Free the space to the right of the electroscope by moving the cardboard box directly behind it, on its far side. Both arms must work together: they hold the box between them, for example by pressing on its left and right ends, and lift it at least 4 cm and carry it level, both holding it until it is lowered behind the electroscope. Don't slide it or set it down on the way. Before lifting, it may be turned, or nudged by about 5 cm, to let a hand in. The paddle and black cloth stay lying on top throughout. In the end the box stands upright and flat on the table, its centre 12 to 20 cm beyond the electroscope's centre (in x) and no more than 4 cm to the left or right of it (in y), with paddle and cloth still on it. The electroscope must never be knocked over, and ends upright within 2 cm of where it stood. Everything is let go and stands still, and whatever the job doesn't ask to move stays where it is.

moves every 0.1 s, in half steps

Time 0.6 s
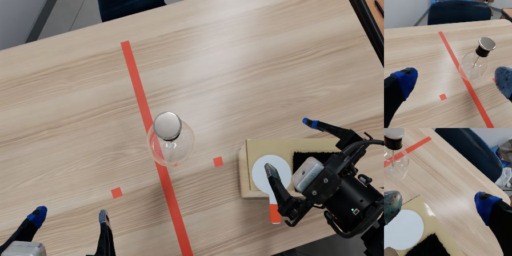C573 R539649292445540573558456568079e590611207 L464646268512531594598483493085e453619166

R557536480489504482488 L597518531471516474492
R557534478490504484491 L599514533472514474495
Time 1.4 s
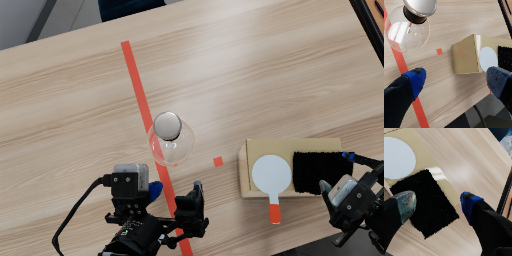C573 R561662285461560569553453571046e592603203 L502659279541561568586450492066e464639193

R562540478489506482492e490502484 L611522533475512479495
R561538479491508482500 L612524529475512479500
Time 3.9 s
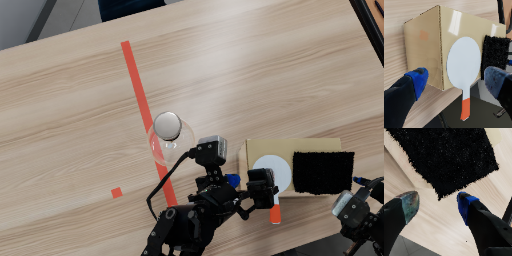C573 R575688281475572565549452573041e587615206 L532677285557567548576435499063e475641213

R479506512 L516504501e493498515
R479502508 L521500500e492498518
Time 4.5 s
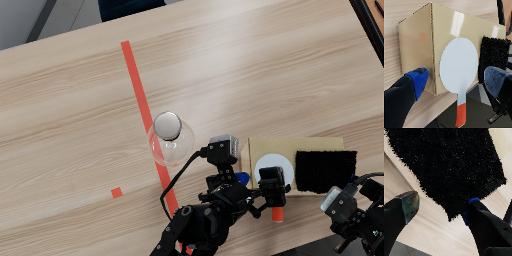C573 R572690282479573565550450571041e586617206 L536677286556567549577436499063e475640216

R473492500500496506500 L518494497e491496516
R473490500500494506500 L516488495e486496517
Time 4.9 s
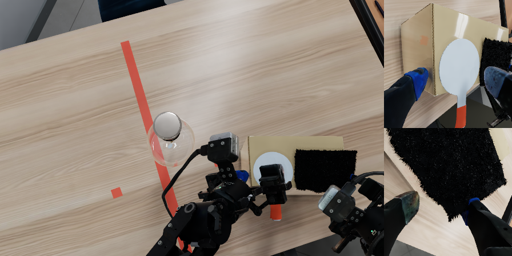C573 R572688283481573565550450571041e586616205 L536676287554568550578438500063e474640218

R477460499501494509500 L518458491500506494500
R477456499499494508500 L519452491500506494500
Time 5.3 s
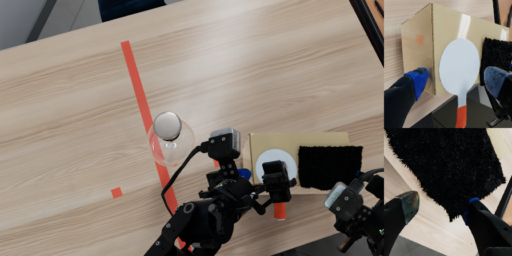C573 R572681283480573566551450570041e587612203 L536669287554568549578438502063e473640219

R475458498500492506500 L519452493504508495500
R476466497500492506500 L517460493502508494500
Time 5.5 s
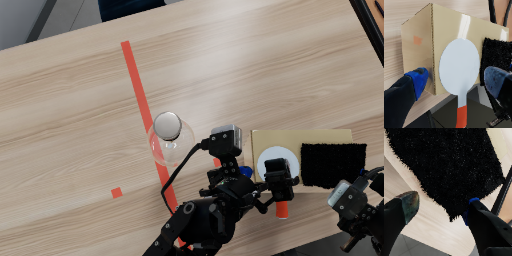C573 R572677283481573566551450570041e588610202 L536666287554568550578438501063e472639220

R476478497500492506500 L517474493502508494500
R475488498500492506500 L517484493502508494500
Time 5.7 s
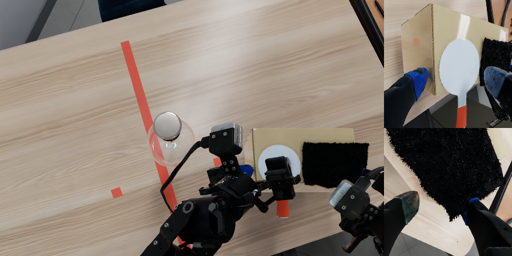C573 R572676282481573566550450570041e588610202 L536665287554568550578437501063e472639221

R475494498500492506500 L518488491502506494500
R475494500500492506500 L518490491502506494500
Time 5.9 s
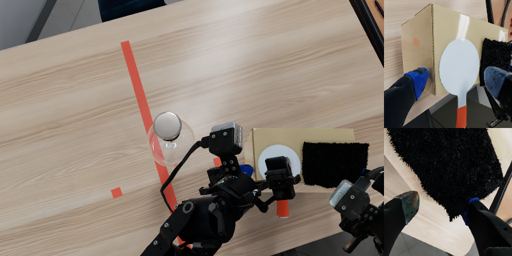C573 R572676282481573566550450571041e588610202 L536665287554568550578437501063e472639221

R475494498500492506500 L517490493502506494500
R475494498499492508500 L515490492501508496500
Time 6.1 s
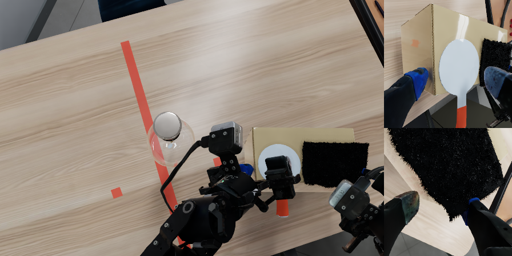C573 R572676282481573565550450571041e588609202 L536664288554568550578437501063e472639221

R477494499500494506500 L515490492501508496500
R477494499500494506500 L515490492501506496500
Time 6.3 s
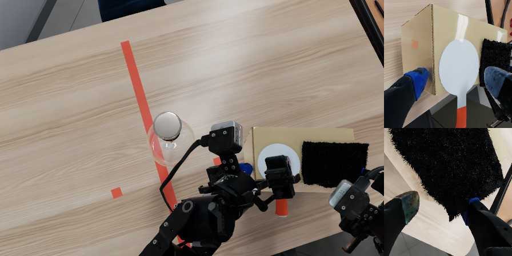C573 R572676282480573565550450571041e588609202 L536664288554568550578438500063e472639221

R479496500500494506500 L516492490500506494500
R479496500500494506500 L516492490500506494500
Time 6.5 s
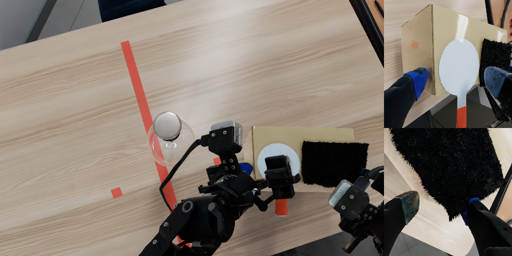C573 R572676282480573565550450571041e588609202 L536664288554567550578438500063e472639221

R479496500500496506500 L516492490500506494500
R481496500500496506500 L518492491499506496500
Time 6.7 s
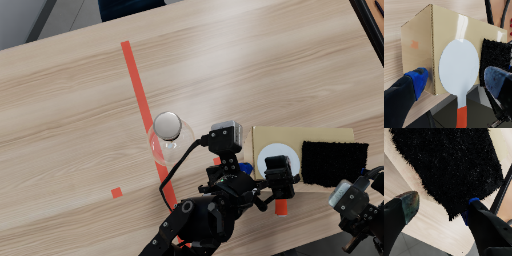C573 R572676282480573565550450571041e588609202 L536664288554567550578438499063e472639221

R481496500502494507500 L518492491499506496500
R479496500502494507500 L518492491500506494500
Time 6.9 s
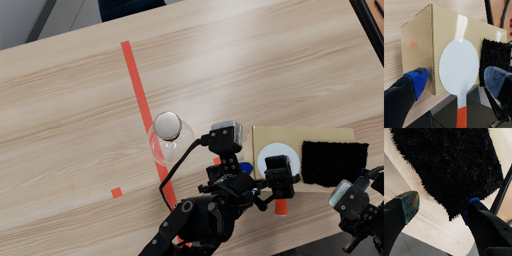C573 R572676282480573565550451571041e588609202 L536664288554567551578438499063e472639221

R481496500500496506500 L516492488498504493500
R481494500500496506500 L516492488497504495500
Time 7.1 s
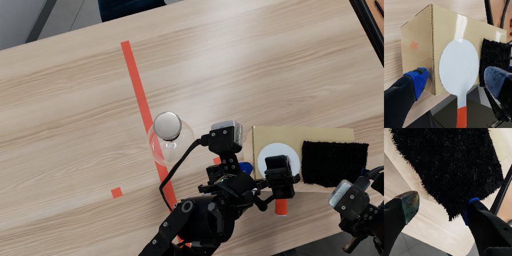C573 R572676282480573565550451571041e588609202 L536664288554567551578438499063e472639221

R481496500500496506500 L516494488497504495500
R481494500503494505500 L518494491499506496500
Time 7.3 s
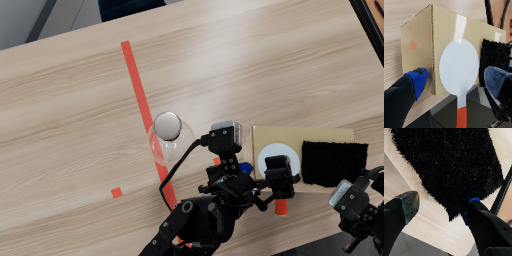C573 R572676282480573565550451571041e588609202 L536664288554567551578438500063e472639221

R481494500503494505500 L518494491500506494500
R475488511503494505500 L511488499500504494500
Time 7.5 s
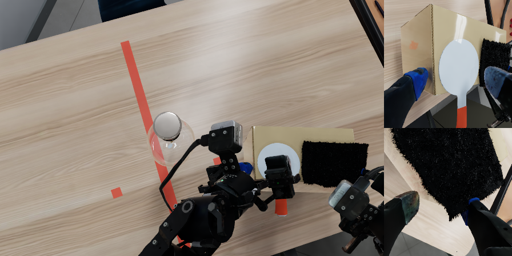C573 R572676282480573565550450571041e588609202 L536664288554567551578438499063e472639221

R468482521500494506500 L505482510500502494500
R453470550502492507500 L489468536501498492500
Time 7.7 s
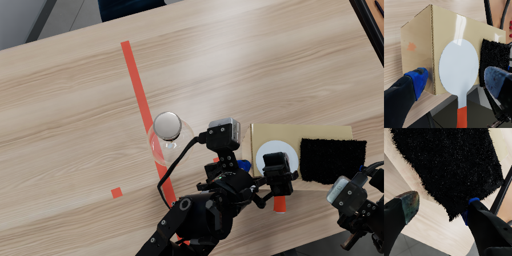C573 R571675283480574564550451572041e588610203 L535663289554567551578438500063e472639221

R442458572504490508500 L478460556501494492500
R431452591506488508500 L468454576504492493500
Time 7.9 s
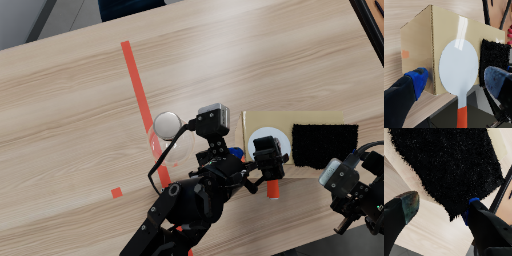C573 R566672291479574563549452573041e589613209 L530660296552566553577437503063e471638225

R428454601506488506500 L465454583507490492500
R424460606506488506500 L461460588507488492500
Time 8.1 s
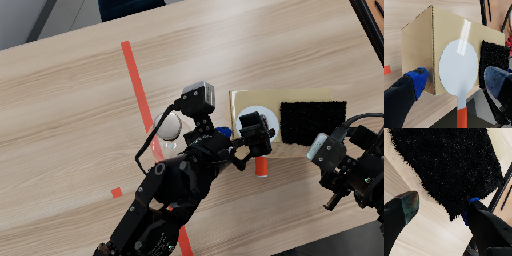C573 R561669301478574564547451574041e589618217 L525657305550565557577436506063e470636229

R424468608506486508500 L463464589507490492500
R420474607506486508500 L461470588507490492500
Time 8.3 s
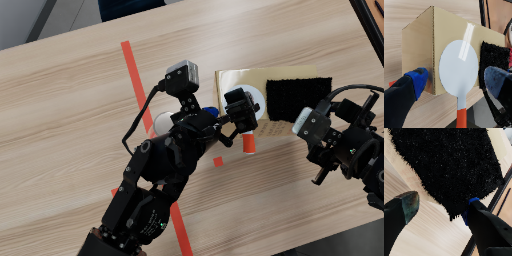C573 R556667311476573564544450575041e587622227 L519655313548563561576435508063e470633234

R418478606504488508500e469524612 L460474588509488492500
R412486600503486509500e459518611 L456482585508486494500
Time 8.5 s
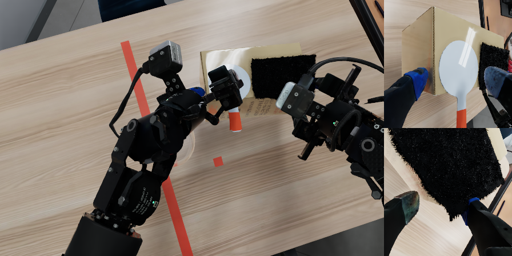C573 R550666321474573563541449576041e584624237 L513655322544562565575435510063e470631238

R408490597503486509500 L453486582506488494500e489462547
R398498589503486509500 L445492575508488494500e482462543
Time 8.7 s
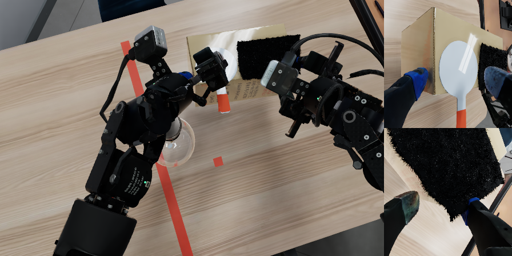C573 R546666328473573563539448576041e581625244 L509655328543560568574433513063e469628241

R382502582503484511500 L430496568509486497500
R371510562501482511500e422498580 L419506550509486499500
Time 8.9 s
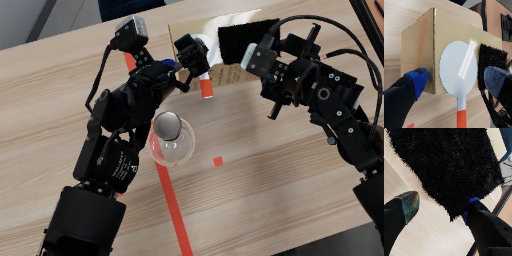C573 R536668338470572563536448577041e572626254 L499656335537558573573434515063e467625244

R365514549500482513500e420492573 L414510540508484496500
R366522527499480510500 L413520516508484496500
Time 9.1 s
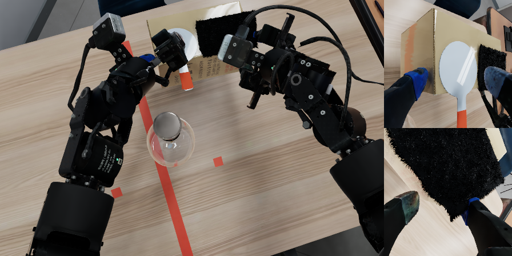C573 R526670343467571562533448579041e565625261 L490657339533556576572433518063e464624245

R365530510499482510500 L414528500507484498500
R385546493499482508500 L433544485507486498500
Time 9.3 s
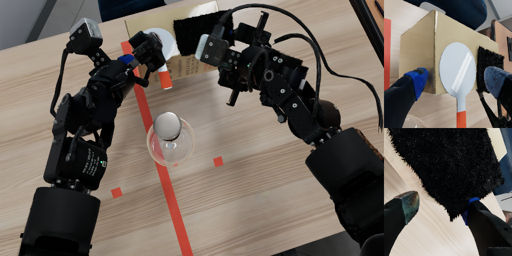C573 R519672345464571561531448579041e560625264 L482658339528554579572434519063e462624244

R405558482498482508500 L453560477505486497500
R435560479496488505500 L482562477501494496500
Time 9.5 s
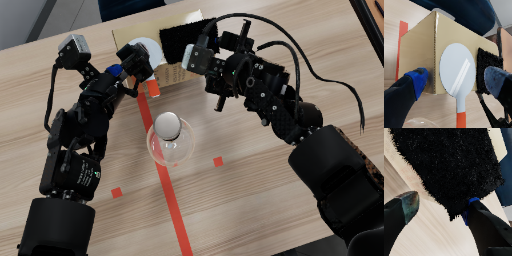C573 R512678344461570559527448581041e554625265 L476664337523552582571434522063e461626241

R450554480496494505500 L497558484
R461538485498496506500 L507542492
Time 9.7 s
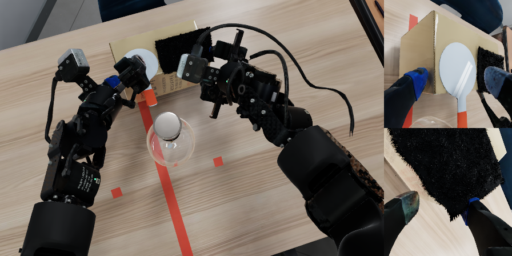C573 R510685342460571558526449582041e549625266 L474672335523553582571434524063e461627240

R466526487498496506500 L514532494
R471514491498496506500 L516514501499502496500
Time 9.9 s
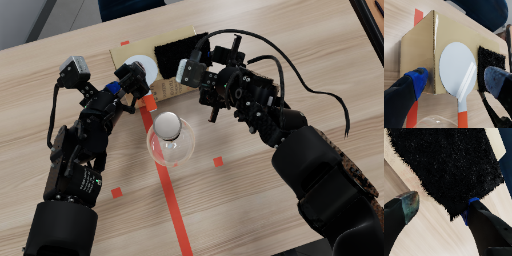C573 R509688342460572557526449582041e547625266 L473676334523554581570433525063e462627241

R471510491496496505500 L516508501
R469506490497496503500 L516504501497504495500
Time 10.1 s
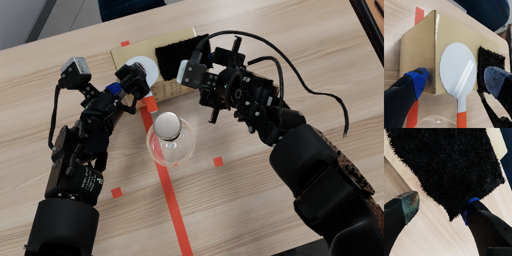C573 R510689341460572556526450583041e546624267 L473676334523554581570433525063e463626242

R469506490497496503500 L516506501497504495500
R469502490496496505500 L515504500
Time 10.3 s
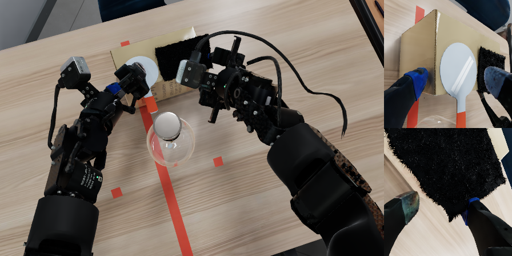C573 R509689342461573556526450583041e545624267 L473677334523554581570433525063e463626243

R472502489496496505500 L515502500
R480502491 L506500500499500497500
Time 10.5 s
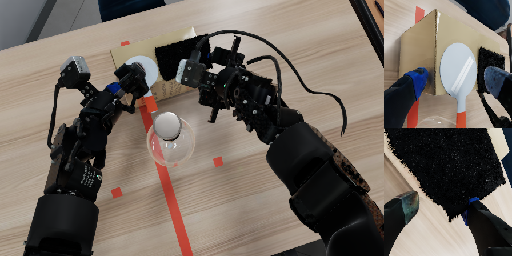C573 R509690342460573556526451583041e545624268 L473677334524554580570433525063e463625243

R485500493499498502500 L501500498
R495500496 L490502497500498500500
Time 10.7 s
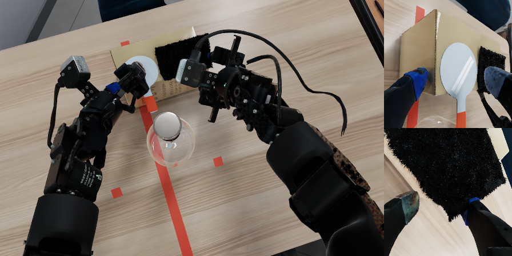C573 R509689342460573556526450583041e545623268 L473677334523555580570433525063e463625243

R502500501500500500500 L480504496499498502500
R518502504501504498500 L470506495499496504500
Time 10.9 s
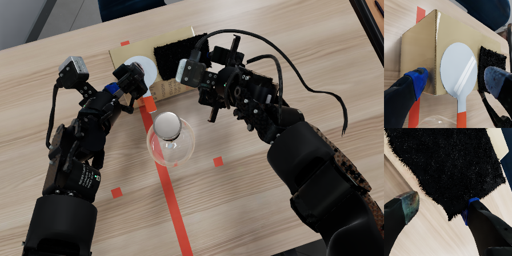C573 R509689342459572556526451583041e545623268 L473677334524555580570433525063e463625243

R531504508499506496500 L458508495498494506500
R544502514502508494500 L446510493498490506500
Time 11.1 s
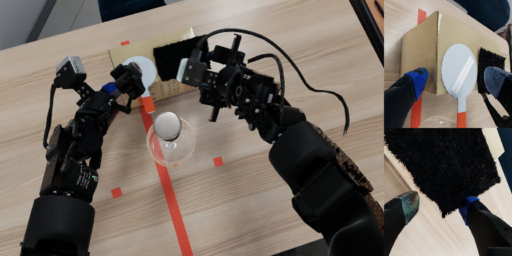C573 R510689342459572556526450583041e546623268 L471676334523554581570433525063e462625243

R556504516502510492500 L434512490496488507500
R562492509501512492500 L437502480496488507500
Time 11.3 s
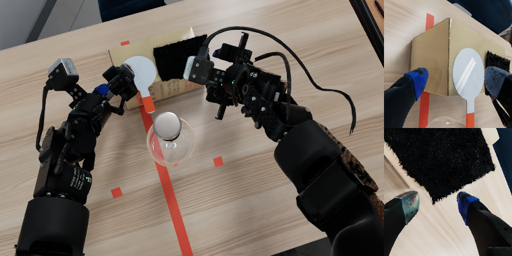C573 R514688343461572557526449582041e548624267 L467676333521555581571434527063e460626241

R558480497501510492500 L444490472496488507500
R551462485502508494500 L456472461496490507500
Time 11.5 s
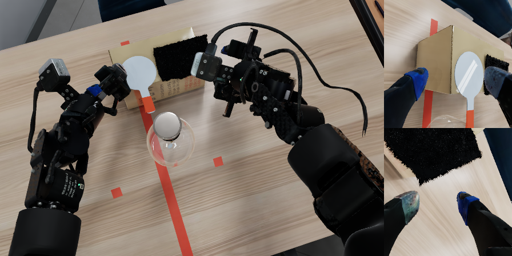C573 R518684343463573558527449581041e554625265 L464674331518556581571436529063e457628237

R552454475501508496500 L460462454496492507500
R543454476501508496500 L469460459498494506500
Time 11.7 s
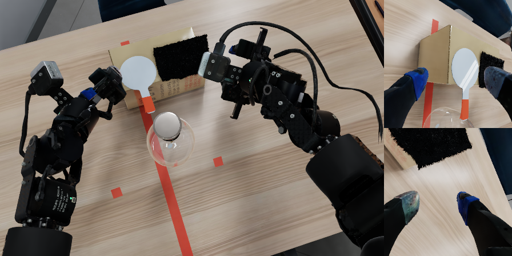C573 R520680341464573558527448581041e560626262 L463670329517556581571436529063e454630233

R536462478501506496500 L472468464498492506500
R523482486499506497500 L476486478497494503500
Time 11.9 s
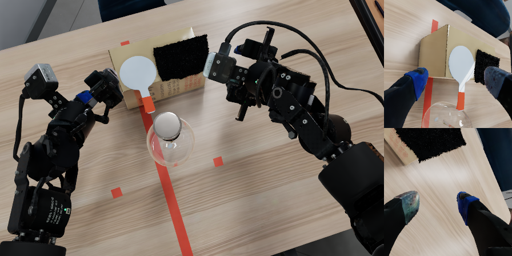C573 R522675338464572559527448581041e565626260 L463665325517556581571436529063e452632229

R522498497499506496500 L476500488497494503500e502506488
R516506501499506496500 L475508494497494503500e506506494
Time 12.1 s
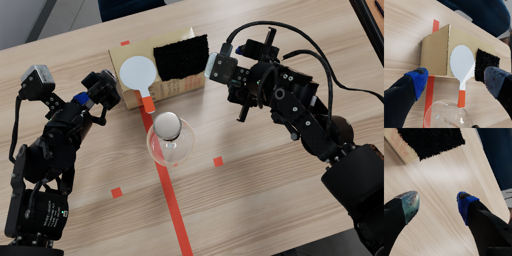C573 R523675338464572559527448581041e566626259 L462665324516557581572437530063e452632228

R518506504499506497500 L480508496499494502500
R518506504499506497500 L484508497
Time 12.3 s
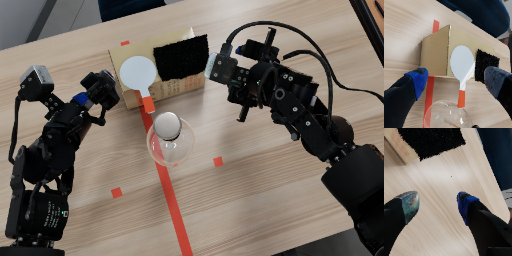C573 R523675338464572559527448581041e566626259 L461665324516557581571436530063e452632227

R518506504499506496500 L482508496497494503500
R514504502 L484506497497494503500
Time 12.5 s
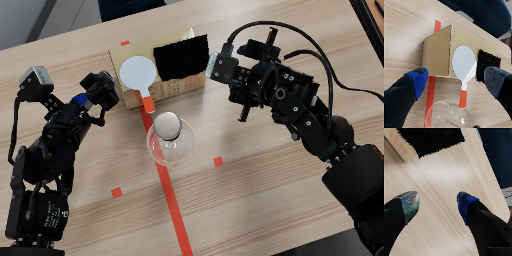C573 R524675338466573559528448581041e566626259 L461665324515557581571437531063e452632227

R508504502 L490504499
R506502502 L494502498
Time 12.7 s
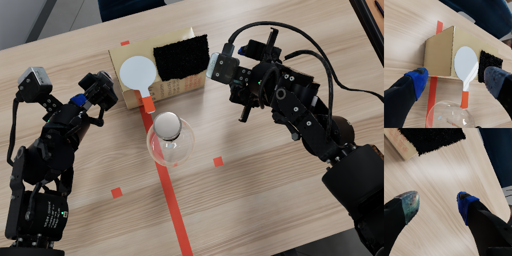C573 R524675338466573559528448581041e566626259 L460666324514558581571438532063e452632227

L496500499
hold
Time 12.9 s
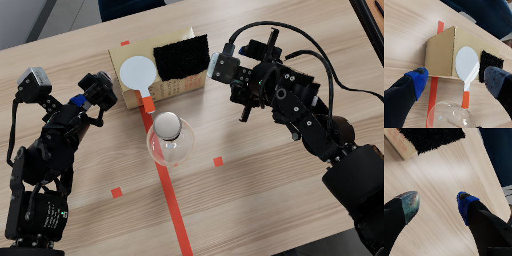C573 R524675338466573559528448581041e566626259 L460666324514558580571438533063e452632227

hold
hold
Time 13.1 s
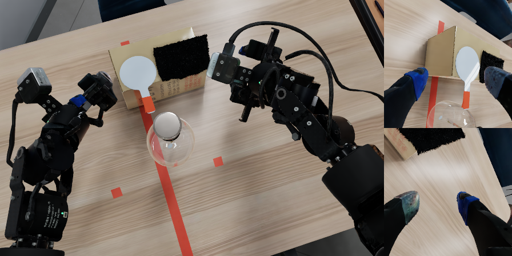C573 R524675338466573559528448581041e566626259 L460666324514558580571438533063e452632227

hold
hold
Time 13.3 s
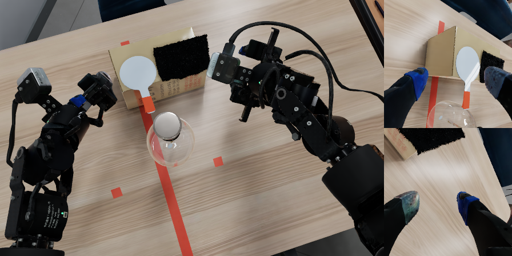C573 R524675338466573559528448581041e566626259 L460666324514558580571438533063e452632227

hold
hold
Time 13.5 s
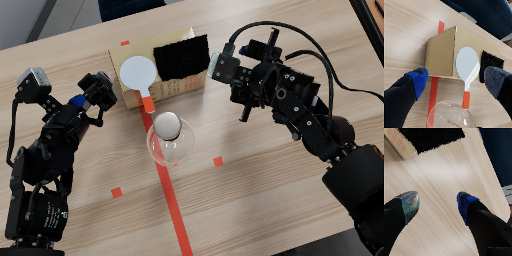C573 R524675338467573559528448581041e566626259 L460666324514558580571438533063e452632227

hold
hold
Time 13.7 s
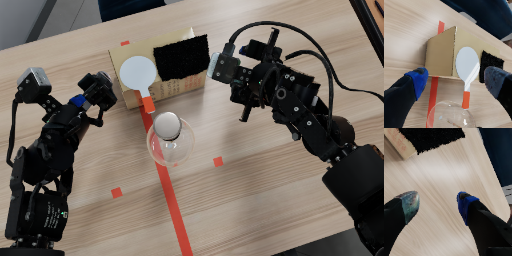C573 R524675338467573559528448581041e566626259 L460666324514558580571438533063e452632227

hold
hold
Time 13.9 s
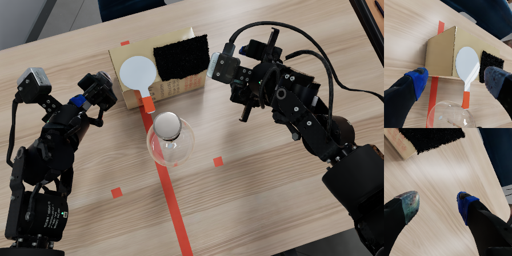C573 R524675338467573559528448581041e566626259 L460666324514558580571438533063e452632227

hold
hold
